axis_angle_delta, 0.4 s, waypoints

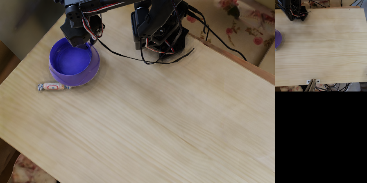R 86 -100 54, -2 -1 -100, 95 -32 -2, 9. Camera 252 123 593, -23 -16 -96, -56 83 0

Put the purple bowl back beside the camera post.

position: 7.5 8.8 0.4; rotation: 0.02 0.01 1.00 41.6; gripper: 0.0
